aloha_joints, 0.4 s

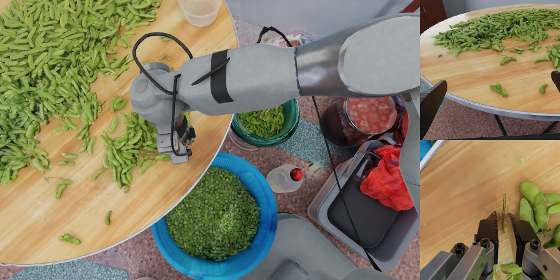R joints 47 74 -101 73 31 14 -66, 516 -65 763, -9 5 -99, 56 83 0, 14. L joints 99 -64 -72 -133 -39 32 25, 418 351 906, 93 -21 -29, -22 -98 0, 100. Camera 356 -15 1517, 16 -16 -97, -70 -71 1
[1.730, -1.119, -1.255, -2.321, -0.672, 0.557, 0.439, 1.00, 0.814, 1.288, -1.762, 1.275, 0.541, 0.239, -1.147, 0.14]

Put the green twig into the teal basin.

[1.730, -1.119, -1.255, -2.321, -0.672, 0.557, 0.439, 1.00, 0.810, 1.288, -1.762, 1.272, 0.540, 0.242, -1.144, 0.00]
